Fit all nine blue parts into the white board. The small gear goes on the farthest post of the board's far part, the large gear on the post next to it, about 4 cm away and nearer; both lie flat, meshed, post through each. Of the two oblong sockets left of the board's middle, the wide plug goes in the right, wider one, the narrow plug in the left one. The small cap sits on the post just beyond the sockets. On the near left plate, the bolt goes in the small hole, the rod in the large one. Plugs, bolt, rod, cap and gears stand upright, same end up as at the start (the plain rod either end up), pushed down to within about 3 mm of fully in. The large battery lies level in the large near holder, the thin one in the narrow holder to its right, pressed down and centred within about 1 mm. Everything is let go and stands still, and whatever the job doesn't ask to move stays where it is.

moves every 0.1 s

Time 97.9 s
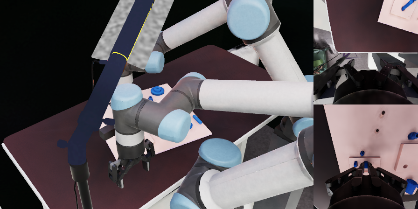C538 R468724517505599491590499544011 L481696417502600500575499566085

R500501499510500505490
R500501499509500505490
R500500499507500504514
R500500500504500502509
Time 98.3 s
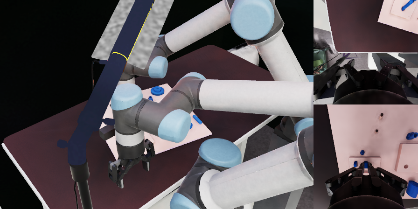C538 R468724517501600499590499544011 L480696417502600500575499566085

R500492500502500501509
R500483500501500501509
R502470505
R504460509
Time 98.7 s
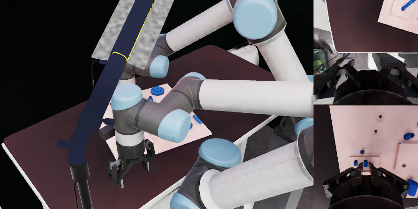C538 R469721517501600500590499544020 L480696417502600500575499566085

R515463529500500500509
R525468547500500500509
R535478565500500500509
R542486576500500500509
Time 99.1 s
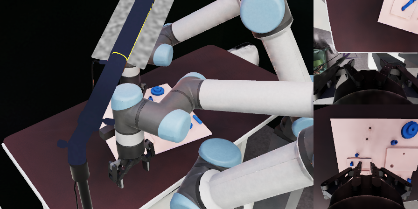C538 R474714526501600500590499544029 L480696417502600500575499566085

R544494578
R544500578
R540506569
R535512561
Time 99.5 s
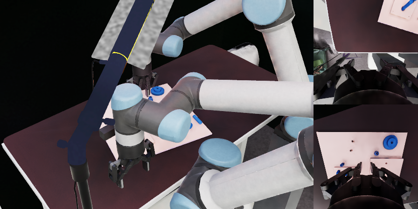C538 R484714544501600500590499544029 L480696417502600500575499566085

R527517547
R519521535
R512517523
R507514514
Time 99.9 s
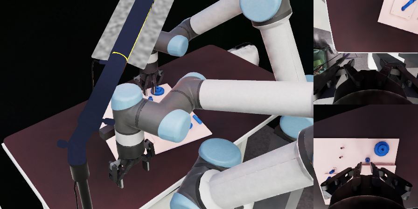C538 R489718553501600500590499544029 L480696417502600500575499566085

R504510508
R502507505
R501505503
R501504503
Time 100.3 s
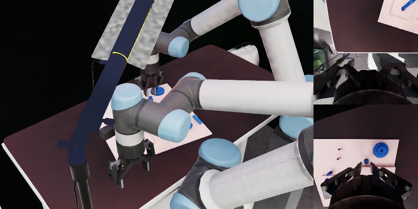C538 R490719554501600500590499544029 L480696417502600500575499566085

R500503502
R500502502
hold
hold
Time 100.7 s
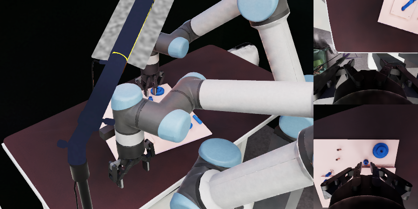C538 R490720554501600500590499544029 L480696417502600500575499566085

hold
hold
R499498500
R499498500
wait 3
R501504499
R501508498
R501512498
R501515498
R501514498
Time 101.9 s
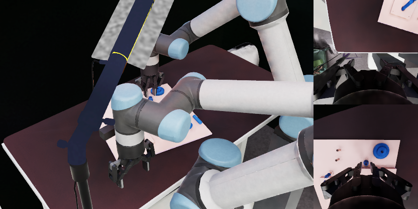C538 R490721554501600500590500544029 L480696417502600500575499566085

R501513499
R501510499
R501507499
R501505499
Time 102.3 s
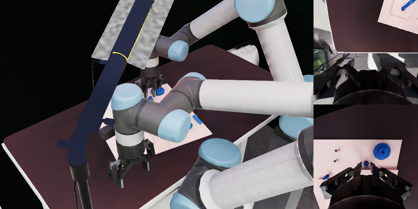C538 R490723555501600500590500544029 L480696417502600500575499566085

R501504498
R501504498
R501503499
hold
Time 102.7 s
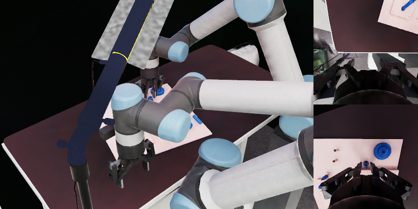C538 R490724554501600500590499544029 L480696417502600500575499566085

hold
hold
hold
hold
R499499500500500501471
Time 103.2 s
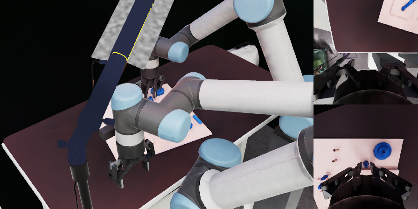C538 R490725554501600500590499544029 L480696417502600500575499566085

R499499500500500501471
R499499500500500501471
hold
R500499500500500500486
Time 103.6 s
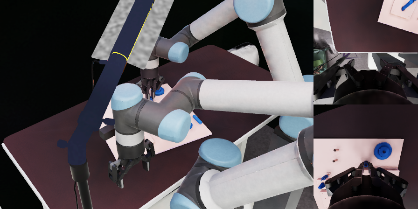C538 R490725554500600500590500544014 L480696417502600500575499566085

R500499500500500500486
R500499500500500500486
R498490500
R495482500500499500490
R480476500500496500490
R465472500501493500490
R447476500501489500490
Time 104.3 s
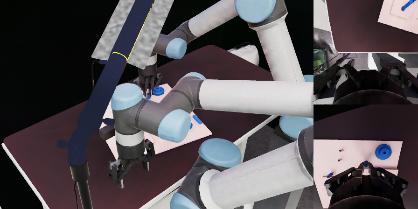C538 R486720554500600500589500546014 L480696417502600500575499566085

R434481500500486500490
R431489499500485500490
R432495499500485500490
R445504499500488500490
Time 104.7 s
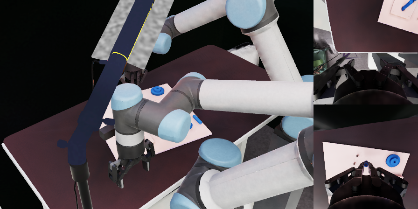C538 R471716554500600500583500556014 L480696417502600500575499566085

R457511499500491499490
R472512499500494499490
R483511499500496499490
R491508499
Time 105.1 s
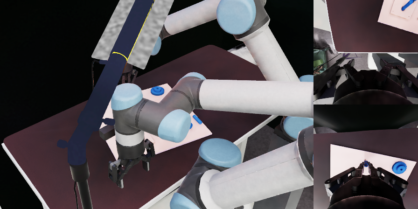C538 R463718554500600500579500561014 L480696417502600500575499566085

R496506499
R498504499
R499504499
R499503500
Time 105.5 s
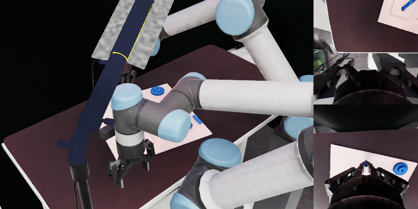C538 R462719554500600500579500562014 L480696417502600500575499566085

R499502500
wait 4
R501500500
R501502500
R501502500500503500490
R501503500500505500490
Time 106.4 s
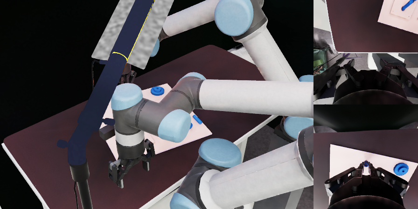C538 R462719554501600500579499561014 L480696417502600500575499566085

R501503500500508500490
R501504500500510500490
R501504500500511500490
R500504501500512500490
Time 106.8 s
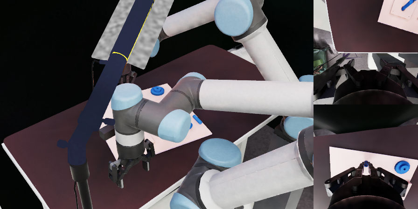C538 R462720554501600500583499555014 L480696417502600500575499566085

R500505501500513500490
R500505501500514500490
R500504501500511501490
R500503501500508501490
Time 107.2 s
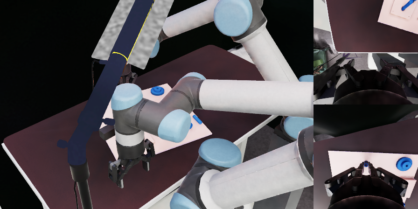C538 R462721554501600500589499547014 L480696417502600500575499566085

R500502501500505501490
R500502500
hold
hold
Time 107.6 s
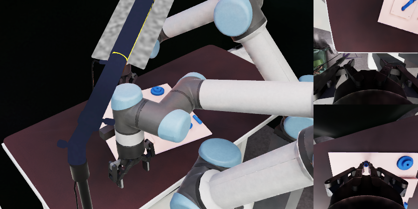C538 R462721554500600500590500544014 L480696417502600500575499566085

hold
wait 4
R500502500
R500504501
R500506501
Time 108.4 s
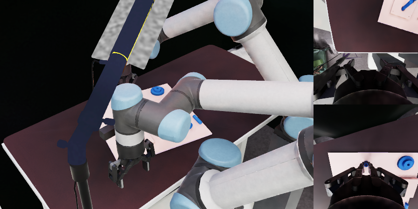C538 R462722554500600500590500543014 L480696417502600500575499566085

R500507501
R501508500
R501508500
R501507500
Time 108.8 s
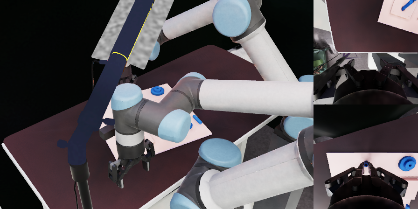C538 R462723554500600500590500543014 L480696417502600500575499566085

R500505501
R500504501
R500502501
R500501501500500499514
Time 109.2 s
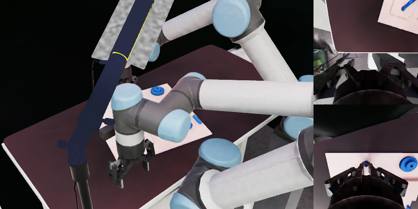C538 R462724554500600500590500543014 L480696417502600500575499566085

R500501501500500499510
R500491501500500499510
R500481501500500500510
R509472505500500500526
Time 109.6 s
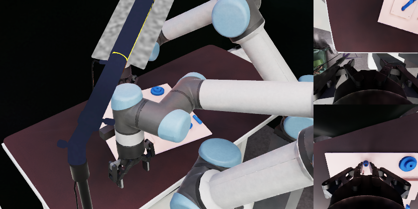C538 R462724554501600500590499543024 L480696417502600500575499566085

R518465509501500500521
R540469520501500501522
R560476529501500501522
R574484535500500501507
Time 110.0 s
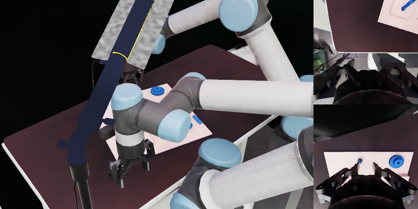C538 R470718558501600500590499543046 L480696417502600500575499566085

R582490539
R578496537
R572500533
R557507526
